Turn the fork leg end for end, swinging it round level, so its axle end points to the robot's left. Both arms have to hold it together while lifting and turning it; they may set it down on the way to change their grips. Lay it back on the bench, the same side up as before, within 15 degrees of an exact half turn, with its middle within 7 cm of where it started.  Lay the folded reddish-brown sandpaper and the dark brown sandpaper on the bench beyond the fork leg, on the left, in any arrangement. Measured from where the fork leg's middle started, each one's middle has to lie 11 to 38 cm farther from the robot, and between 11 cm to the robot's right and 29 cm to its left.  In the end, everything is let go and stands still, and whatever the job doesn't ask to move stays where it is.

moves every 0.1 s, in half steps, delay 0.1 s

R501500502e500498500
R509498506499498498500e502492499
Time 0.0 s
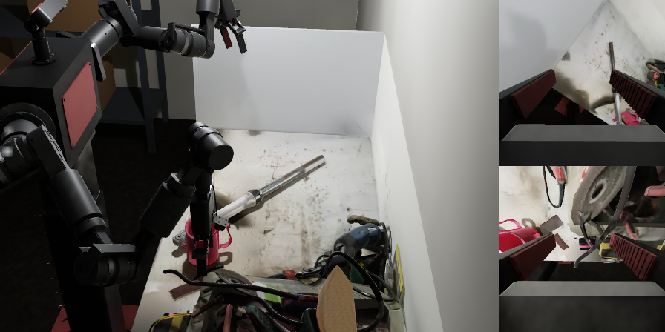C535 R476763524499600501492501400087e437728486 L490724740529596497554481418087e462696692

R515496514497492495500e506486500 L498504501
R523494522496488493500e508478500
R527494532496484491500e511472499
R528494538496480491500e511466499
R528494544495478488500e513460499
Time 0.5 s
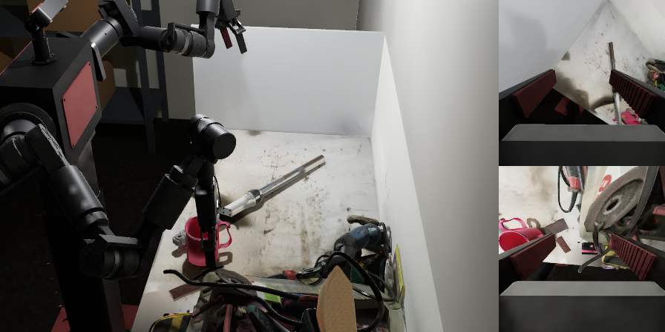C535 R481762532505600500506499400087e439723487 L490724740529596497554481418087e462696692

R527494548495476488500e513454497
R523496549495474488500e511448497
R518498550494474490500e510444494
R511502548494472490500e508440494
R505506545494472490500e502438492
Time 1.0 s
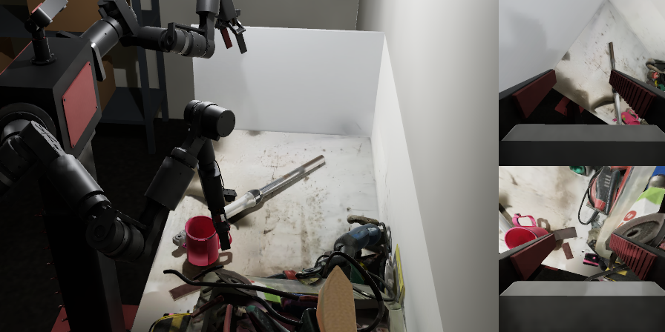C535 R485762546515599498531494405087e441711486 L490724740529596497554481418087e462696692

R499512539494476492500e498436491
R492516533495478495500e495434488
R485520527497478497500e489434485
R479522517496480499500e485436484
R473524510498482500500e480436483
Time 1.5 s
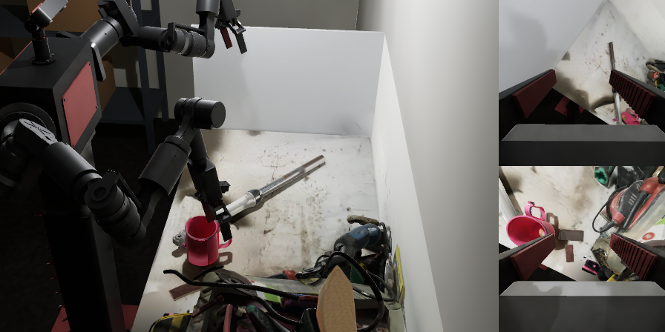C535 R482767556519598499551489415087e440695483 L490724740529596497554481418087e462696692

R468528502500486500500e474440479
R466528496500490502500e472442481
R465528491501492502500e470446480
R464528489503494503500e466452479
R463528484503498505500e466456479
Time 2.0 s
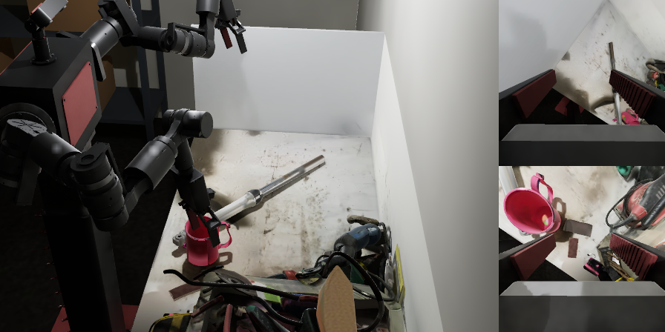C535 R472775557517599502561491422087e434681479 L490724740529596497554481418087e462696692

R463526483503500505500e468460482
R465522485505500503500e466466479
R468518486505502503500e466472479
R472516487505504503500e471476484
R476514488505504503500e473480485
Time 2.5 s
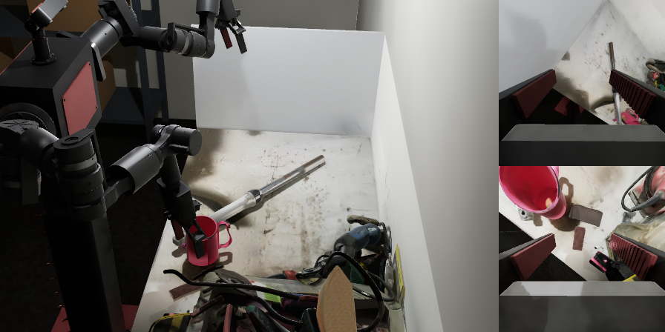C535 R462781554513599506562497422087e426673475 L490724740529596497554481418087e462696692

R482512489505504503500e478486488
R489508493e484490492
R495504495e491494496
Re495498497
R503498497
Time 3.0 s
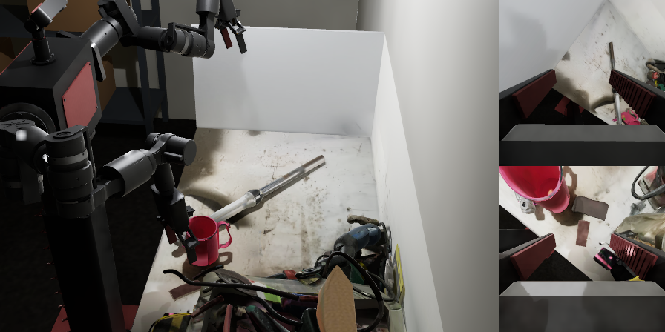C535 R458783553511599508562500422087e423670473 L490724740529596497554481418087e462696692

R503498497
R505500497
R505500497
R503500497
R505500497
R505498497
R505498497
R505500497
R503500497
R503500497
R504498499
R505498497
R505512497502504500495
R505524497502506499495
R503528497500506498492
R503528497500504498492
R504530499500504498492
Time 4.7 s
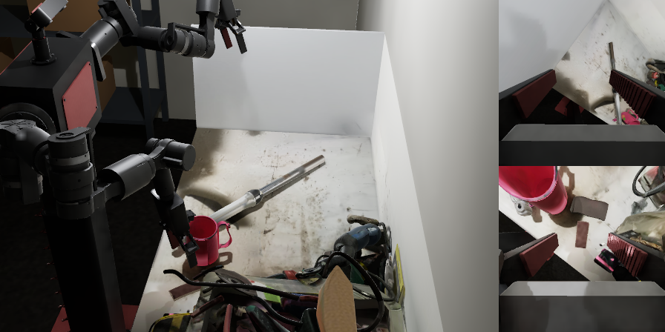C535 R459787553513599509560500420077e424671473 L490724740529596497554481418087e462696692

R503526497500504500492e506492508
R502524499500504500492e506488510
R503526495500506498492
R505528497500504498492
R505530497500506498500
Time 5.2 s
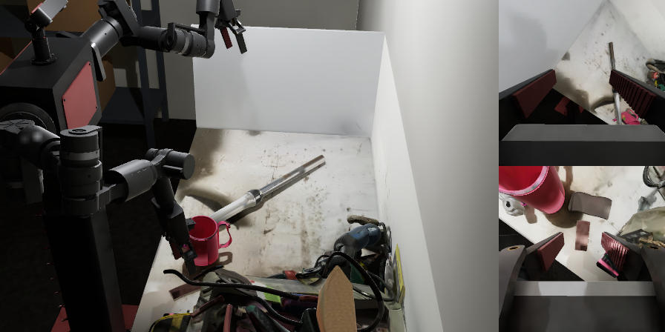C535 R459794553513599509558500419062e426671475 L490724740529596497554481418087e462696692

R502528499
R503524497
R503524497502504500500e508492510
R505528497502506499500e509490513
R503530495500506498500
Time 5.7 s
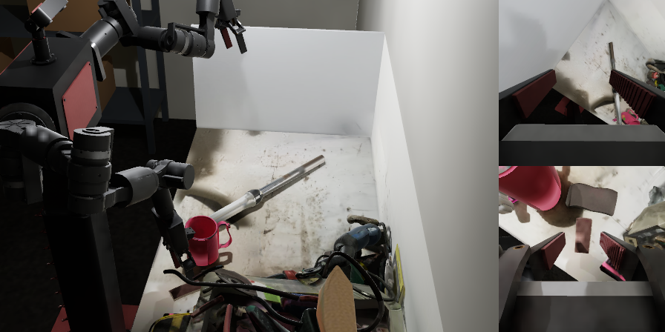C535 R459802553514599510555501417060e429672477 L490724740529596497554481418087e462696692

R504528499
R505528497500504498500
R505524497
R503524497
R503528497
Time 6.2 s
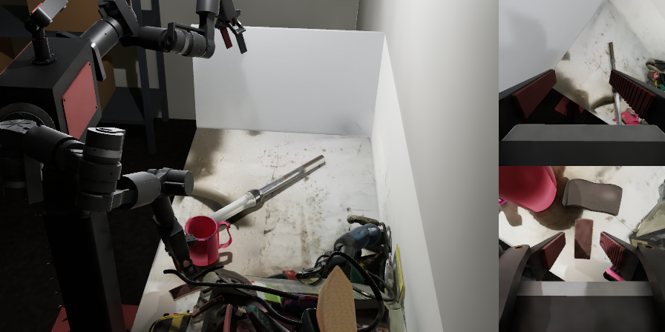C535 R459808554515598510554500416060e432673480 L490724740529596497554481418087e462696692

R503530497e516498518
R505528497e516496518
R504520493
R505512497
R505508497
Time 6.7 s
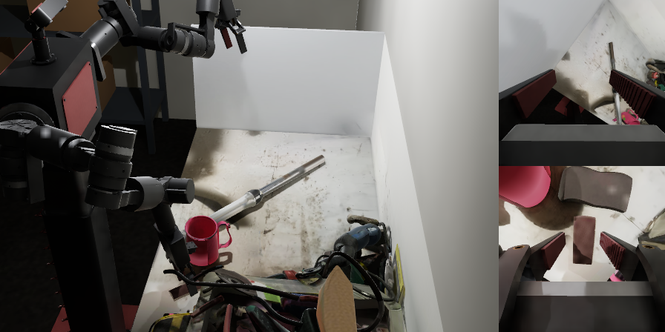C535 R459814554515598510554500416060e435674483 L490724740529596497554481418087e462696692

R505506497
R505502495500504500495
R503500495500504500495e501492504
R503500497500502500492e501490504
R505500497500502500492
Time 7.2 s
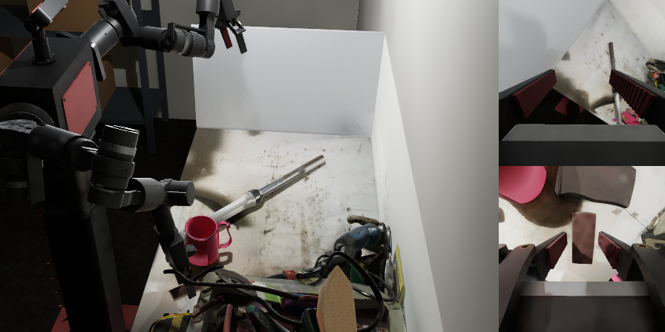C535 R459815554515598509553500415053e436674484 L490724740529596497554481418087e462696692

R505500497500502498492
R505500497500502498492
R505500495500502500492
R505500495500502500492
R500500500500500500492
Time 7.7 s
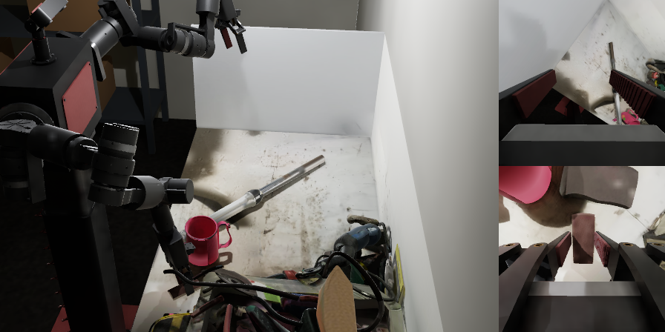C535 R459815555515598510554500416038e436673485 L490724740529596497554481418087e462696692

R500500500500500500492
R503500497500502500495
R505500497500502500495
R505500497500502500506
R505500497
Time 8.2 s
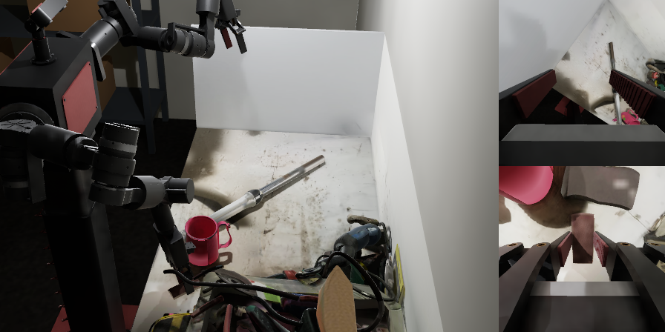C535 R458815555514599510554500416037e436673485 L490724740529596497554481418087e462696692

R505500497
R505500497
R505494495500506498500
R505488495501508496500
R505480495
R505474495
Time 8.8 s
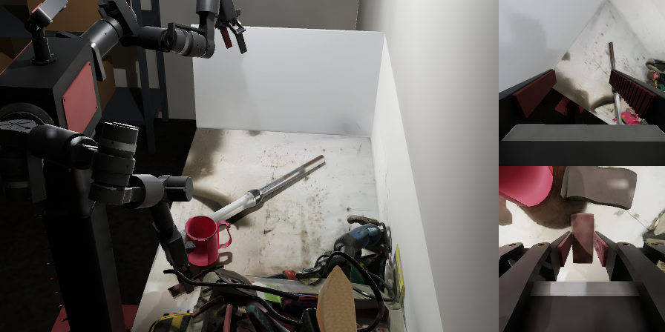C535 R458813555515598509552500415037e436672484 L490724740529596497554481418087e462696692

R508472494
R508470494
R507470496e484472496
R507472496e484472498
R510470494
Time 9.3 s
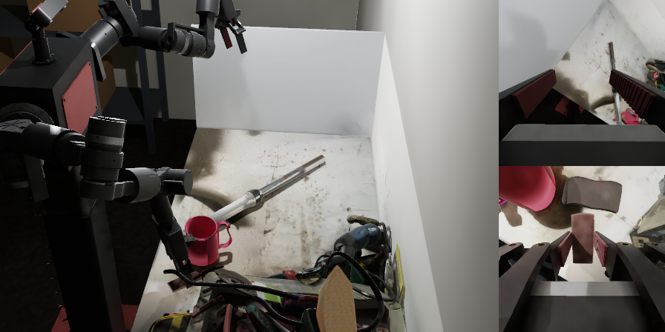C535 R459806554515598509552500415037e432668482 L490724740529596497554481418087e462696692

R507478496
R505490497
R502498499
hold
hold
